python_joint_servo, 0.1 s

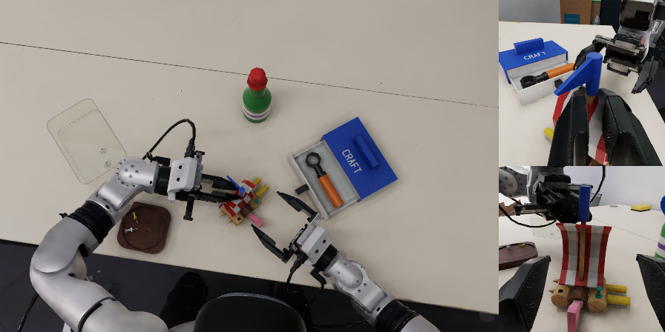R joints -18 -52 58 -10 36 -32 6, 240 -8 90, 52 85 7, 85 -52 2, 68. L joints -45 61 -60 12 -64 -19 -62, 261 55 112, 0 -99 -17, -100 0 3, 9. Camera 88 7 970, 25 3 -97, 14 -99 0
right.servo_j([-0.322, -0.910, 1.005, -0.178, 0.635, -0.552, 0.106])
right.gripper.move(0.068)
left.servo_j([-0.783, 1.064, -1.042, 0.202, -1.117, -0.337, -1.078])
left.gripper.move(0.009)

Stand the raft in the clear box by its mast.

right.servo_j([-0.309, -0.929, 1.002, -0.193, 0.651, -0.559, 0.106])
right.gripper.move(0.070)
left.servo_j([-0.805, 1.080, -1.016, 0.166, -1.148, -0.339, -1.069])
left.gripper.move(0.000)
